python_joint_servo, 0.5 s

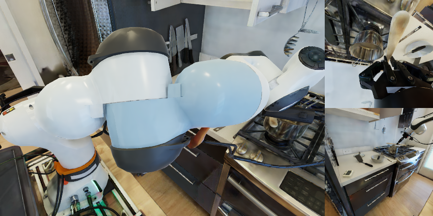R joints -88 61 71 -98 -35 143 -44, 681 -317 212, 54 26 -80, -46 89 -2, 18. Camera -34 -491 652, 51 62 -60, 76 -65 -3
arm.servo_j([-1.537, 1.056, 1.244, -1.717, -0.618, 2.496, -0.774])
arm.gripper.move(0.018)

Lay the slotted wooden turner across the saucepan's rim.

arm.servo_j([-1.267, 1.216, 1.173, -1.221, -0.593, 2.267, -0.904])
arm.gripper.move(0.000)
